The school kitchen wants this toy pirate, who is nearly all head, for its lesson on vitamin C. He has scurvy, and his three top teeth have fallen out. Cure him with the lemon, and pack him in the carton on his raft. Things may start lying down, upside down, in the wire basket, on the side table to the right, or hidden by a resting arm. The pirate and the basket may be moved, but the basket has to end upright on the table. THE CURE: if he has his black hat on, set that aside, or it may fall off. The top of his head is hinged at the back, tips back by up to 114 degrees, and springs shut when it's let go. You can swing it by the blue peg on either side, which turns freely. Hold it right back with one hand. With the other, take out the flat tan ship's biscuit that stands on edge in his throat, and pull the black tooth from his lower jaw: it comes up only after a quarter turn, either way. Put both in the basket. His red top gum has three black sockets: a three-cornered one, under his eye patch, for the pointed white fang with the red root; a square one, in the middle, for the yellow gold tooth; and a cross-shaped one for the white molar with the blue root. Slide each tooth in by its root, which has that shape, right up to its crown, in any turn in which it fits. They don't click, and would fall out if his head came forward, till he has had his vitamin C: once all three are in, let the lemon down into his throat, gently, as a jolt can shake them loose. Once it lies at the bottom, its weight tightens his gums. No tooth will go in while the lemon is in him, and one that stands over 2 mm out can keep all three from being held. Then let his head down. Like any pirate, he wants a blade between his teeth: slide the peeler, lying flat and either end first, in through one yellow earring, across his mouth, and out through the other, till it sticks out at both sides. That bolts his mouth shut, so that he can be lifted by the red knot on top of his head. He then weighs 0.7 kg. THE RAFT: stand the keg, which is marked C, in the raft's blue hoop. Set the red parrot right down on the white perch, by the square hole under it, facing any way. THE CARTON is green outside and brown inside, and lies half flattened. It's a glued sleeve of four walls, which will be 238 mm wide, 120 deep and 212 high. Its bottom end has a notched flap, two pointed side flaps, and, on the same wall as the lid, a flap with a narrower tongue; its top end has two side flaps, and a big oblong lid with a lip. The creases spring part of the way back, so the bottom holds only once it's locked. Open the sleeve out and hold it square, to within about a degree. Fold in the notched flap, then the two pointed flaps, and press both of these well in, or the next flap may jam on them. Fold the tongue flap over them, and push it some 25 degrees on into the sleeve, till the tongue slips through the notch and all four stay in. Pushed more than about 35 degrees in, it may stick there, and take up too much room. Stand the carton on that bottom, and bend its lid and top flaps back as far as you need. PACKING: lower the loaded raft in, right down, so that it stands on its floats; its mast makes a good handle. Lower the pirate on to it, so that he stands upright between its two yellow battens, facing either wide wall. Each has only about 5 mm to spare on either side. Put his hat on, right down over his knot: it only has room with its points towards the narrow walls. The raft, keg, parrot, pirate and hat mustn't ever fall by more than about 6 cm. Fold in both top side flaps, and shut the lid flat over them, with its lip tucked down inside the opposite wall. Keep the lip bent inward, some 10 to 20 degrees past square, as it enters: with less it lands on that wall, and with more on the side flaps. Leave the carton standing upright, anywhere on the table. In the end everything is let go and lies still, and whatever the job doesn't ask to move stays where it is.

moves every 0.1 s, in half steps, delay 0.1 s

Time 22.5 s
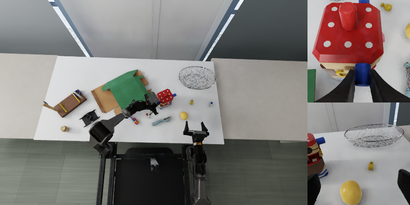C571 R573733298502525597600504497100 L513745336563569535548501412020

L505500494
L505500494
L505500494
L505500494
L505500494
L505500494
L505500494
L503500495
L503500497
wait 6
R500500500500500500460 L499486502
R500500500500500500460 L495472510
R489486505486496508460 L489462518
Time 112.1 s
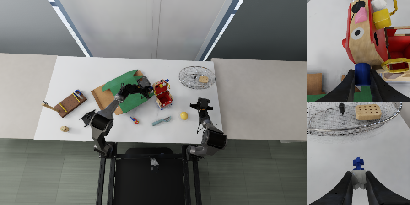C571 R592755345514560579599494486017 L499739361563569535548501412020

R444456508499486498490
R438450510500484500490
R426446511500482500490
R441452511500486500490
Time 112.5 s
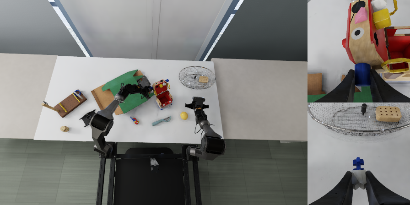C571 R581751345506563577600494497017 L499739361563569535548501412020

R453458510500488500490
R461460509502490499490
R447454510500486500490
R430448510499482498490
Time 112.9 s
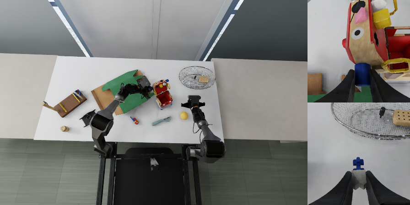C571 R571747346500567575600493507018 L499739361563569535548501412020

R421444509498480499490
R440452507499484498490
R439452506499484498490
R433450507498482499490
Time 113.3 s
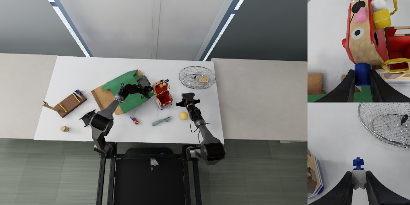C571 R561743346493569572598492516018 L499739361563569535548501412020

R446454508500486500490
R442452507498486501490
R433452505497486503490
R421448507495486504490
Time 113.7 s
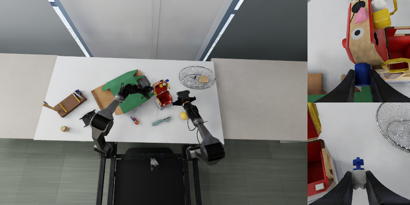C571 R550738347488572568596492526018 L499739361563569535548501412020

R437458506495488504490
R439464506493490504490
R433464505491490505490
R420458505489486505490
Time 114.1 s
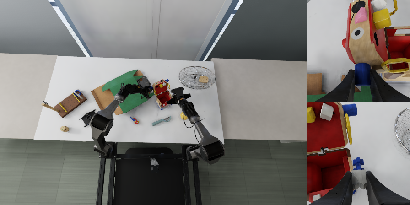C571 R539733348482575563594494534018 L499739361563569535548501412020

R436464502492490507490
R438464502492490507490
R434464503491488505490
R430462504491486505490
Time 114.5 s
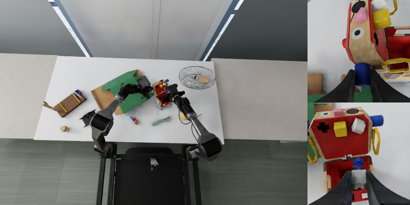C571 R528728348477579557592498540018 L499739361563569535548501412020

R436464502493488504490
R449476511495490504490
R461486518497494503490
R471492521
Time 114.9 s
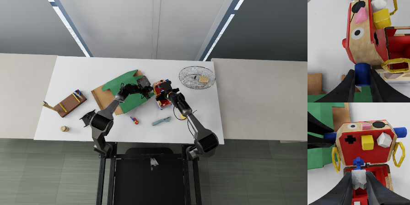C571 R519726350473581552589501545018 L499739361563569535548501412020

R476492518
R482492516
R486490517
R489492518
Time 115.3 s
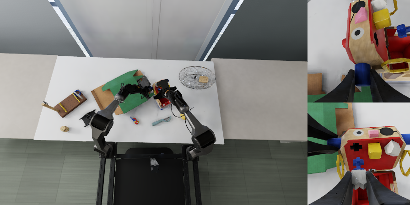C571 R516727353473582551589501546018 L499739361563569535548501412020

R489490518
R489490518
R490488515
R493486511
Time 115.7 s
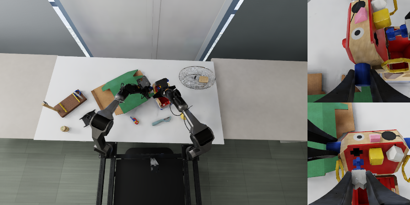C571 R515728354473582551589501546018 L499739361563569535548501412020

R493484506
R495484506
R495482506
R495484506
R495482506
R495482506
R495484506
R495484506
R495484506
R495484506
R495484504
R497486503
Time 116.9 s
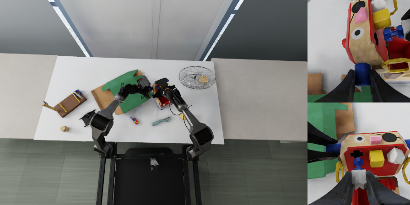C571 R515728355473582551589501546018 L499739361563569535548501412020

R497488503
R497488503
R497488503
R499488502
R499490502
R499490502
R499492502
R498492501
R498492501
R498492501
R499492502
R499492502
R498492501
R500492500
R498492501
R497496505
R496498507
R494500508
R493502511
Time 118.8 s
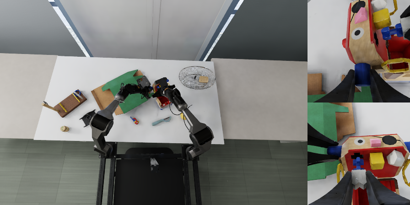C571 R514728355472581551589501546018 L499739361563569535548501412020

R493502512
R491500513
R491500513
R492500515
